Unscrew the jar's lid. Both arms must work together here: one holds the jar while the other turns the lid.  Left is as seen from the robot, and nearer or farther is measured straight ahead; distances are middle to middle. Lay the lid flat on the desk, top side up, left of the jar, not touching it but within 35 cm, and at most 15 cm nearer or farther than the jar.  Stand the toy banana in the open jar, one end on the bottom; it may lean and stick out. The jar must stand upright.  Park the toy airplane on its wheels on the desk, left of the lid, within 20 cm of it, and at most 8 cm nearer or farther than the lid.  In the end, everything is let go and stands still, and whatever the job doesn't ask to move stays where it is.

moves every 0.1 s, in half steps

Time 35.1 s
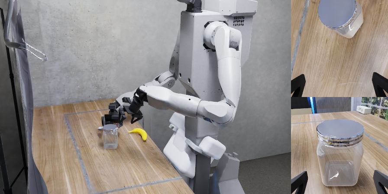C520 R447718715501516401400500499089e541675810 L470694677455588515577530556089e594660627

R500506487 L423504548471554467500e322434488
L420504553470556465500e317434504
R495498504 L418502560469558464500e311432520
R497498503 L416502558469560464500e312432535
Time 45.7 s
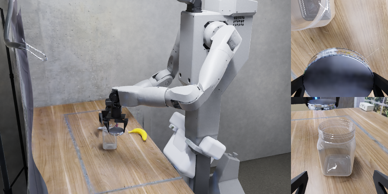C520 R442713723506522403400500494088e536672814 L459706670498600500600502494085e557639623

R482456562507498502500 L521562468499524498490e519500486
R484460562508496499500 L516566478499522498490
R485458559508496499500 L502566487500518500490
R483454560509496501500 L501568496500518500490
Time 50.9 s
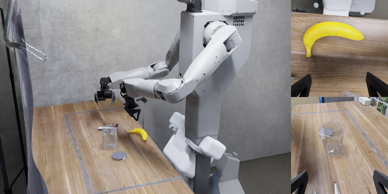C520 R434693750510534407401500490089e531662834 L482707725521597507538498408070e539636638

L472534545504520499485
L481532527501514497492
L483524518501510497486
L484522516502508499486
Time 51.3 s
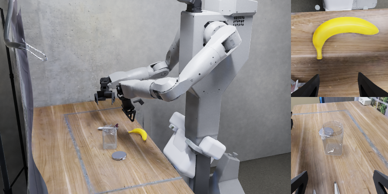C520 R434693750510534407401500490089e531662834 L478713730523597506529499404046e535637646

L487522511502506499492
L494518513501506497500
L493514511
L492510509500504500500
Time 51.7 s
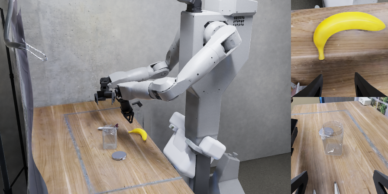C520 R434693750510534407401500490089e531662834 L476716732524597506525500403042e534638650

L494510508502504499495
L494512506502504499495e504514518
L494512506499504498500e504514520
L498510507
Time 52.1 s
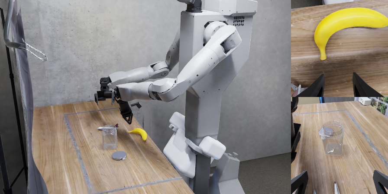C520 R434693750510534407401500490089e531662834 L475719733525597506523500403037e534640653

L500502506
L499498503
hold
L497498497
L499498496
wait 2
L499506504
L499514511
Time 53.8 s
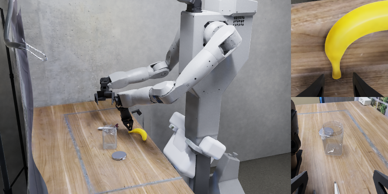C520 R434693750510534407401500490089e531662834 L475735741525597505521500402037e536648667

L506520505
L504512505
L506514506e510514512
L506516506e512516513
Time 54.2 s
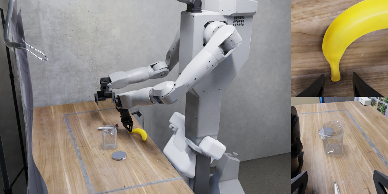C520 R434693750510534407401500490089e531662834 L475737741524597505521500402037e536649668

L511518507
L508514506
L503510503
L501508504
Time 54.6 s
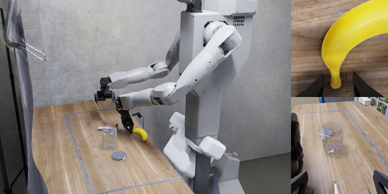C520 R434693750510534407401500490089e531662834 L476739741525597505522500402037e538650669

L502504506
L504502505
L504502505
L503502503
L503502503
hold
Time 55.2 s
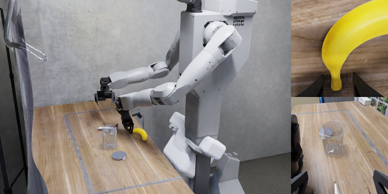C520 R434693750510534407401500490089e531662834 L476740742525597505522500402037e538650669

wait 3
L502500506500500500491
L503500510500500500491
L502500508500500500467
L501500504500500500472
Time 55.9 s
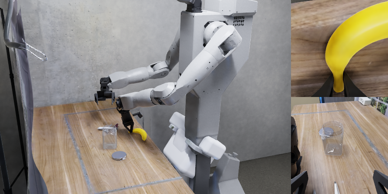C520 R434693750510534407401500490089e531662834 L476740743525597506521500402012e538650670

L500500500500500500486
L499500498500500500490
L499500498500498500490
L499500498500498500490
L499490498
L499478498
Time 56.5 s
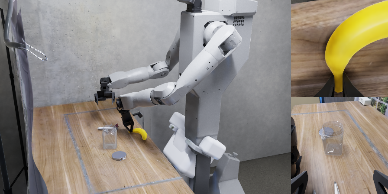C520 R434693750510534407401500490089e531662834 L477739744525597505521500402010e538650669

L497448499
L494426495503498501490
L479404479514496512490
L468396464523494520490
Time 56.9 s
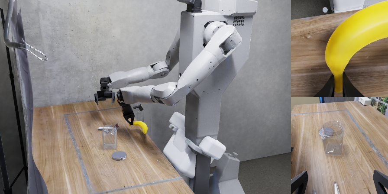C520 R434693750510534407401500490089e531662834 L477724746521597513521508403010e538648661

L468398447529490524490
L469408436527488525490
L470410440529488524490
L473408450529490524490
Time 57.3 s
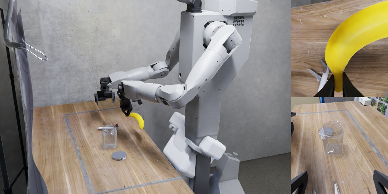C520 R434693750510534407401500490089e531662834 L470705737503594534524532409010e545645642

L475406453529492524490
L475406455531492524490e554496432
L474408452531490524490e558500439
L480416452530490522490
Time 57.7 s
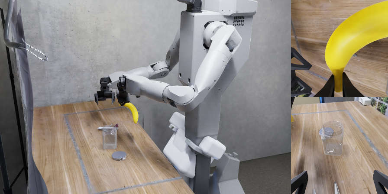C520 R434693750510534407401500490089e531662834 L463684729483583554522556420010e554643629

L485422454528492523490
L481422454529492524490
L473426450529492524490
L473434448528492523490
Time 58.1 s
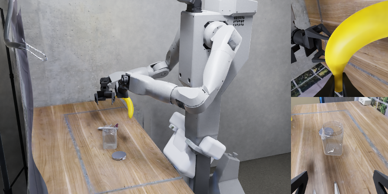C520 R434693750510534407401500490089e531662834 L458668722467565569514575436010e563642621

L472452446528492521490
L472462446528492521490
L471478442527492519490
L465488436527492519490
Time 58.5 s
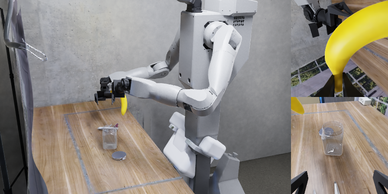C520 R434693750510534407401500490089e531662834 L451658712455542578503589454010e570643617

L461506431524492517490
L461516431522492516490
L463524436519494515490
L468524445519494513490
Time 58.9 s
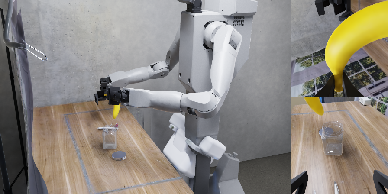C520 R434693750510534407401500490089e531662834 L444660699447523581493595468010e574646617

L475520460513494508490
L478512471511496507490e494498500
L481504481511498507490e489494499
L481504481508498506490
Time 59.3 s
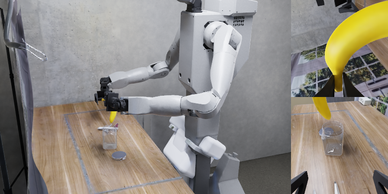C520 R434693750510534407401500490089e531662834 L441664694444514582490597476010e575647618

L479500475506496506490
L484496482506498506490
L486496490504498505490
L488498489503498503490
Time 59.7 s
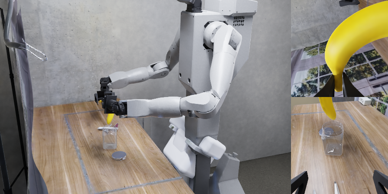C520 R434693750510534407401500490089e531662834 L439665691443510581487597479010e574647619

L488496489506498505490
L487498485506498505490e491492497
L488500489e490488495
L491496492
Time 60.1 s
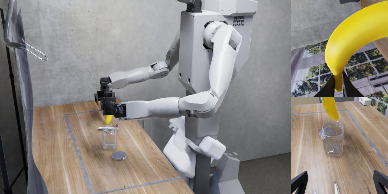C520 R434693750510534407401500490089e531662834 L437666690443508582486597481010e573646619

L494490495
L494488495
L496492495
L496492495
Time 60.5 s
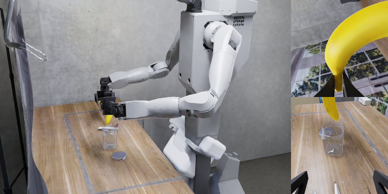C520 R434693750510534407401500490089e531662834 L437666690443507582485597481010e572646619

L497494497
L497494499
hold
hold
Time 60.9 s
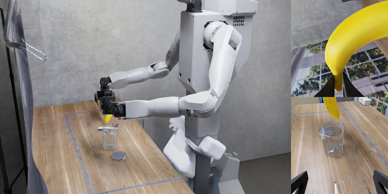C520 R434693750510534407401500490089e531662834 L437665689442507581485597481010e572646619

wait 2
L502506493504500499490
L502508487506502498490
L502534487
L501560491
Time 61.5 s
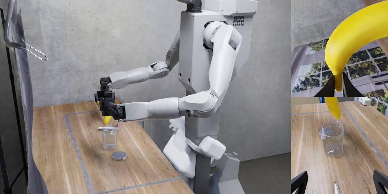C520 R434693750510534407401500490089e531662834 L436666685442504581484597484010e572646619

L501578497
L504582511
L507582515
L504580511
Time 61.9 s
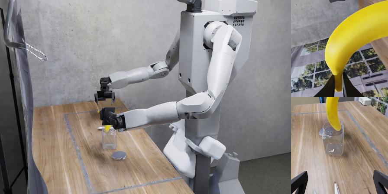C520 R434693750510534407401500490089e531662834 L436680685442504582485598484010e570649623

L502552506
L502542506e488502510
L502540506e486500509
L499544504
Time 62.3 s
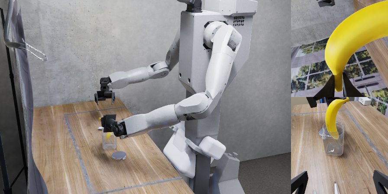C520 R434693750510534407401500490089e531662834 L437691686443505582486598484010e569650625

L497528503
L497520505
L500520506
L500522506
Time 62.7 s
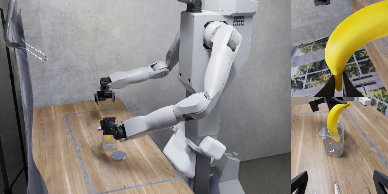C520 R434693750510534407401500490089e531662834 L436694685442504581485598484010e567651627

L502520508
L502518506
L502518506
L502520506
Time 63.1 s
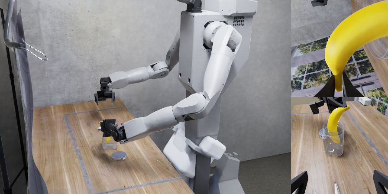C520 R434693750510534407401500490089e531662834 L436697685442504581485598484010e566651629

L502514508499502498518
L502508508499502498518
L502504506500502500515
L502504506
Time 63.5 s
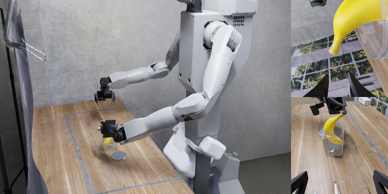C520 R434693750510534407401500490089e531662834 L436698685442504581485598484026e566652629

L502504506
L502504506
L501502504
hold
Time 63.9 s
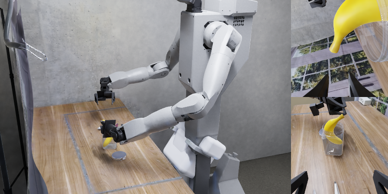C520 R434693750510534407401500490089e531662834 L436698686443504582485598484026e566652630

hold
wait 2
R498504501501496502500 L506498492
R498506501504494505500 L512496484
R494512500510484512496 L524492463
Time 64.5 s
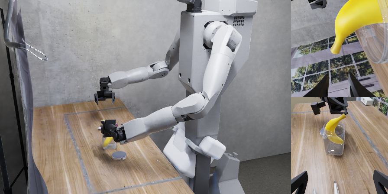C520 R434694750513536408401498486088e530661834 L437697686443504582485598485026e567651628

R492518502516478516500 L535488445501498497500
R484516503519474519493 L545490429505496490508
R482512504519474521500 L547492424509494482508
R480512504519474521494 L551496429512492473509
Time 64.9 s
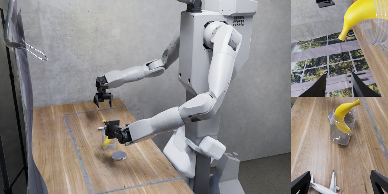C520 R433698750524550417406488467080e522658832 L444694675442506581494599489034e575649621

R486516502517474522500 L550494434515492468505
R486518502519472519494 L551492436517492467508
R488518502519472519500e457470497 L550494434517492467506
R484516501517474522493e458468499 L548492432517492469508e546462447
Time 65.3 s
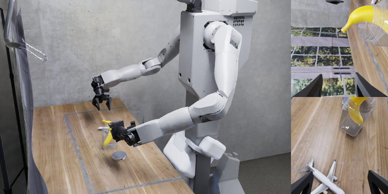C520 R433704749532564430418482446073e515654830 L453693663439509579517598502044e585646613

R479512507517474522495 L548492432517492469505e544454446
R477512507519474521494 L549494430512494467507
R484514503519474521500 L540478427516490470505
R489516497517472520494e468476493 L540478428516490470508
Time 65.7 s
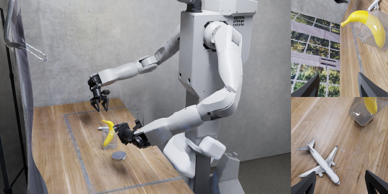C520 R430707751533577445432479429066e509650829 L461692651437514577539591515052e593638604

R491518497517472520495e468476493 L543484432516492470506
R485518500519474521493 L549490436517494467508
R477510501517474522500 L546488433517492467505
R480510498517472522494 L543484432516490470507
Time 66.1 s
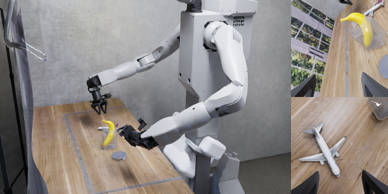C520 R429712752531588464451482415057e504647827 L470691640438519576558576529061e600630598

R487516494517472520500 L541482430516490470505
R493520492516472518494e479482492 L541484430515492468508
R491520492517472520500e477480495 L541486430515492468506
R485514499517472522493 L541484430515490468508
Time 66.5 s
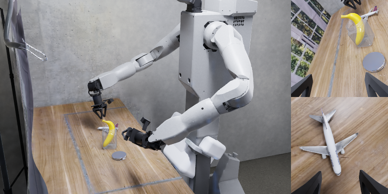C520 R429718751525595482471489405050e501645825 L478688628439524576572557540071e606623593

R477504501516474522495 L541486432515490468505e539472485
R484510497517474520494 L544488434515490468508e541478489
R492516494516474518500 L544488434517488467505
R498512488510480512500e486488494 L551502437514490466508
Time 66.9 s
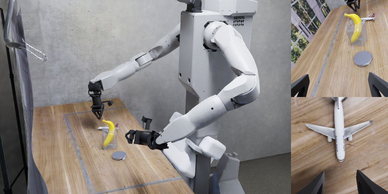C520 R426720753513599497489498401043e499643823 L485685617441528576579535550080e611618591

R500506487504488507500e485484499 L544500442512492471505
R492498494504494505500 L529496453510492480500
R484488503 L524496463507494483505
R489492504 L520496471507496483505
